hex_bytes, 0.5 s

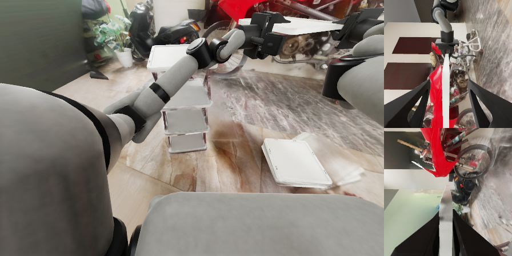R 514 78 589, -10 0 100, 0 100 0, 16. L 263 83 465, 98 0 22, 0 100 -1, 60. Base. Camera 738, 0 71 70, 100 1 0

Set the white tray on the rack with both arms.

800800800800800800FFF80080080080080080054F787923888
